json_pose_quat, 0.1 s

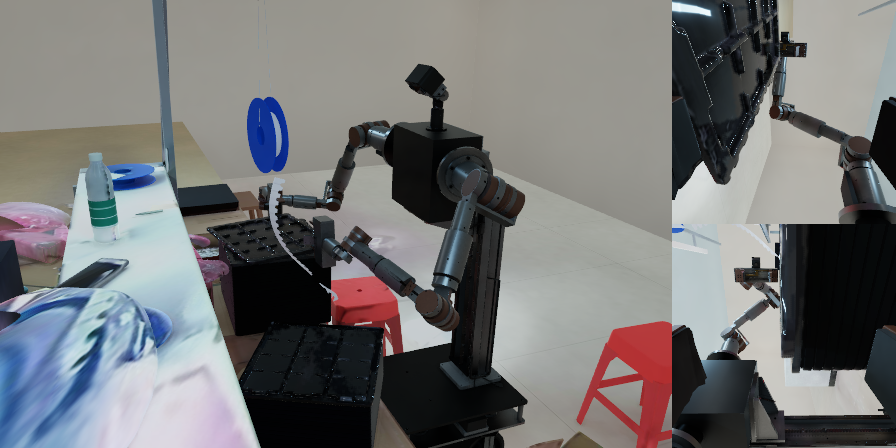R 386 -432 1018, 2 100 -3, 2 -3 -100, 72. L 396 30 1086, -3 -99 -13, -1 -13 99, 72. Camera 950 1734 1774, -32 -88 -34, -94 35 0
{"right": {"position": [0.386, -0.432, 1.018], "rotation": [0.698, -0.716, 0.001, -0.013], "gripper": 0.072}, "left": {"position": [0.396, 0.030, 1.086], "rotation": [0.659, 0.752, -0.012, -0.009], "gripper": 0.072}}

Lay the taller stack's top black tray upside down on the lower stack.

{"right": {"position": [0.385, -0.431, 1.017], "rotation": [0.704, -0.710, 0.007, -0.012]}, "left": {"position": [0.396, 0.030, 1.087], "rotation": [0.660, 0.751, -0.011, -0.013]}}
